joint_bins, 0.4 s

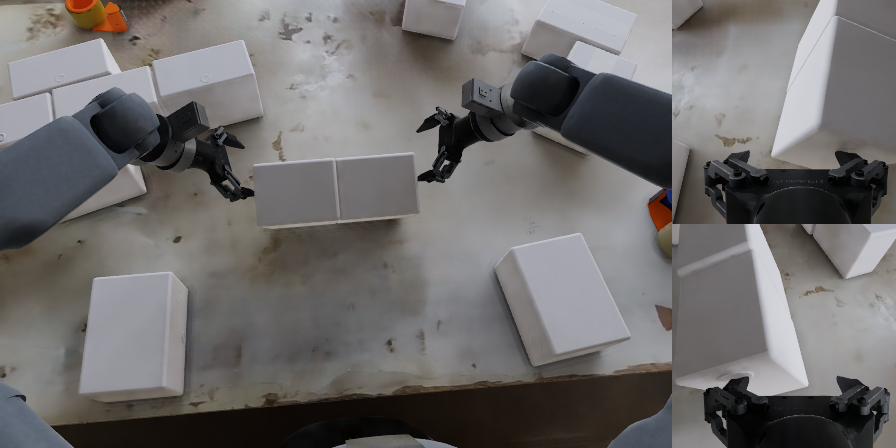R joints -141 -51 81 76 63 -11 -42, 603 -151 190, 21 51 -83, 97 -19 13, 102. L joints 141 43 -81 -79 -61 14 41, 599 170 186, 24 -50 -84, -96 -23 -14, 102. Camera 94 46 996, 42 -3 -91, -8 -100 0

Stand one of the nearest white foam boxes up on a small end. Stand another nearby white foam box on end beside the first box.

122 117 130 105 129 135 119 255 134 140 126 151 126 122 138 255
